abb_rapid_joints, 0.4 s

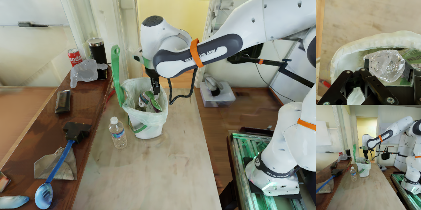R joints -6 3 -13 -115 -12 123 -34, 546 -230 214, 3 -22 -98, -34 91 -21, 59. Camera 439 406 726, 10 -71 -69, -99 -14 0
MoveAbsJ [-5.6,3.1,-13.5,-114.6,-12.3,123.0,-33.5], vmax, fine, tool0;
g_MoveTo 59.4;

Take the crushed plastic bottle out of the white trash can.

MoveAbsJ [-5.3,-3.4,-13.2,-104.2,-11.9,106.5,-37.3], vmax, fine, tool0;
g_MoveTo 19.4;
